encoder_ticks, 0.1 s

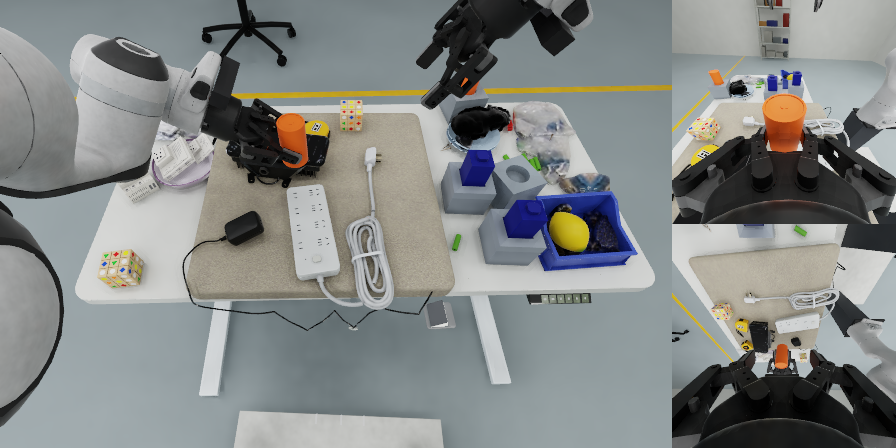R joints 9 -4 -7 -102 31 99 43, 546 -101 375, 2 52 -85, -100 1 -1, 85. L joints -9 7 16 -118 -63 101 77, 556 107 229, 1 -86 -50, -100 -3 3, 45. Camera 92 13 691, 54 2 -84, 4 -100 0
2154,2005,1974,890,2405,3178,2542,85,1943,2127,2233,709,1328,3198,2920,45

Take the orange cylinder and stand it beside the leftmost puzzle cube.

2153,2008,1974,904,2386,3156,2549,85,2005,2120,2283,690,1371,3136,2989,5
